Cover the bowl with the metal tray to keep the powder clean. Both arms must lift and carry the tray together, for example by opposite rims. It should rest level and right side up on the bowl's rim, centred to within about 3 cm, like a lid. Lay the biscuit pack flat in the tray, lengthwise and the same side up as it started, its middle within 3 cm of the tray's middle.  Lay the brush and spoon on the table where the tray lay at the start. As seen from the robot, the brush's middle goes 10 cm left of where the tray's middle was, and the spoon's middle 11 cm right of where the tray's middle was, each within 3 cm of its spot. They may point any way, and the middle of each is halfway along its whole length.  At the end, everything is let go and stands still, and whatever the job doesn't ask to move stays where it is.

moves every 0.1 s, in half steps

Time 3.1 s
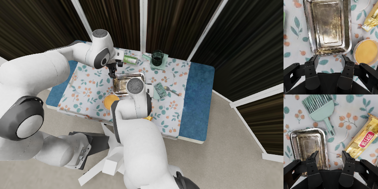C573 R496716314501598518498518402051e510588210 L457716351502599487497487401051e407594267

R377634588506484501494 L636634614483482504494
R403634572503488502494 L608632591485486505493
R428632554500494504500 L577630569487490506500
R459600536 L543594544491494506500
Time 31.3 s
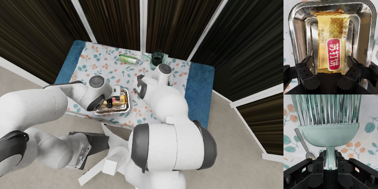C573 R516739323482598492539499408019e521596244 L450736310499600500507500400076e404589248

hold
R496504502
R498504503
R498504503
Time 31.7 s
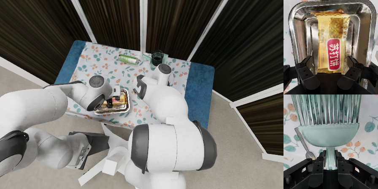C573 R515739323482598492539500408019e521596243 L450736310500600499507500400076e404589248

R500504504
R500504504
R500504504
R498504503
R498504503
R502480527499494502490 L500464500
R506454551499486502490 L500430500
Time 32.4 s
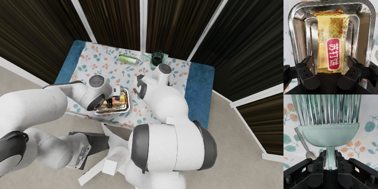C573 R515738323481598491539499408019e521596243 L450735310499600499507499400076e403589246

R505414590500476500490 L457406513
R506386619503464499490 L415394522
R479382635503456499490 L361416533
R452390640501450498490 L327442538
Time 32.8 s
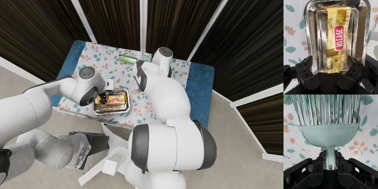C573 R513722338481598490551501414019e521597244 L440722315500600498507498400076e396587235

R408426631499450497490 L308468535
R374460622498450499490 L303482532
R349492609497452498490 L307488533
R340510601497454498490 L313488534
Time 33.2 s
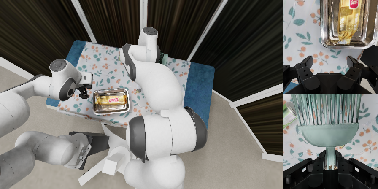C573 R494712353484598486569502428019e518602253 L411718322501600499508499400076e390588228

R339528588498454496490 L317488536
R339538576498456496490 L317486539
R352570540499456494490 L339486538
R365596508500454496490 L359488537
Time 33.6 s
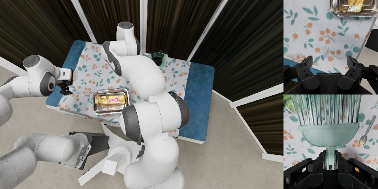C573 R469718360487597482583501444019e512611265 L385715327502600501508501400076e388588227

R393622471500456496490 L409498525499504506500
R411636449502456497490 L449508518497504505500
R438632445507464497490 L479512511497504505500
R454624441507470497490 L489514507497504505500
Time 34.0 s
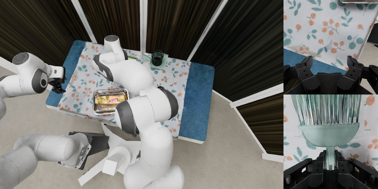C573 R454737351491597478591500460019e507618271 L378714329502600501508501400076e387588229

R472606447507480497490 L491512506497502505500
R484590454508484498490 L491510506499502506500
R494556475508490498490 L492508505
R503530492508492498490 L495506504
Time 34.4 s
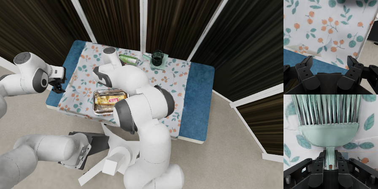C573 R450750343491597477593500464019e505621273 L376715329500600500506500400076e388588231

R505510503509492496490 L500504504
R506502509509492496490 L501502506
R506502509509492496490 L502500504
R506502506507494497490 L502500504
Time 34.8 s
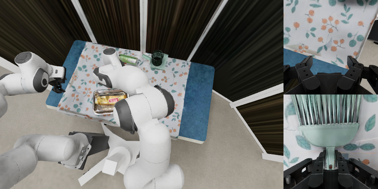C573 R450751344492597478594500465019e505621273 L376715329500600499506499400076e387588231

R505502503507494497521
R504500500504496498521
R504500500504496498521
R506498499501498498513
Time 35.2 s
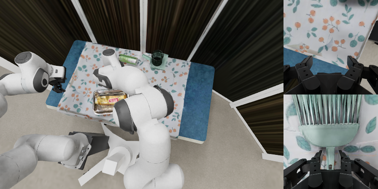C573 R450751344493598480594500467038e504621273 L376715330499600500507500400076e387588231

R506496499
R504496500
R503496499
hold
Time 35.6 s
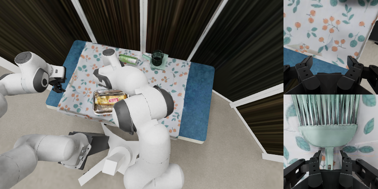C573 R451751345494598481594500467040e504621272 L376715330499600500507500400076e387588231

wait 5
R498470499
R498440499
R498394499503500499500
R498354496506500499500
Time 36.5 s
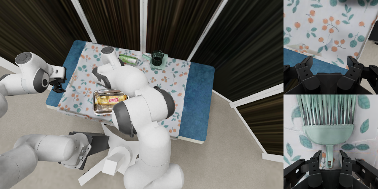C573 R451746345494598482595500467040e504619271 L376716330500600500507500400076e387588231

R514346474508502498500
R533354447511502497500
R556404422509502496500
R573450406508502495500
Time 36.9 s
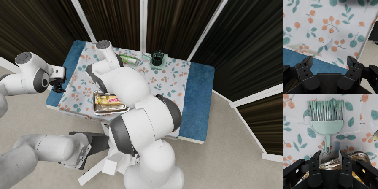C573 R454724342496599488595500467040e506605257 L376716330500600500507500400076e387588231

R557484425
R535502451
R513506475
R498504492
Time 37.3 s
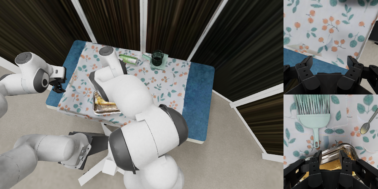C573 R461723334499599489594497467040e507599249 L376716330500600500507500400076e387588231

R494502499
R494500501
R496498502
hold
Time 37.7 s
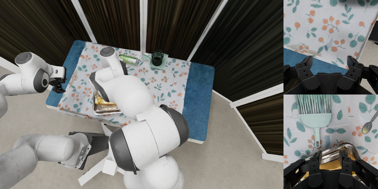C573 R460723334497599490594500467040e508599249 L376716330500600500507500400076e387588231

hold
hold
hold
hold
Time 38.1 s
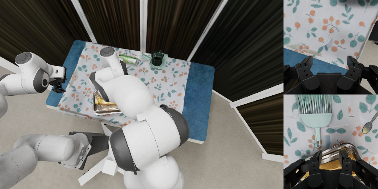C573 R460723334497599490594500467040e508599249 L376716330500600500507500400076e387588231

hold
hold
hold
hold
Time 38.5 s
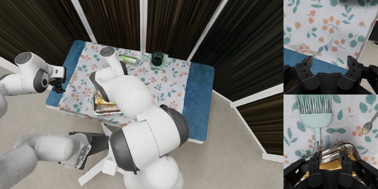C573 R460723334497599490594500467040e508599249 L376715330500600500507501400076e387588231

hold
hold
hold
hold
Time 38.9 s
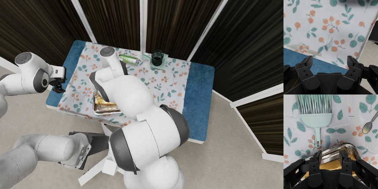C573 R460723334497599490594500467040e508599249 L376715330500600500507500400076e387588231

done
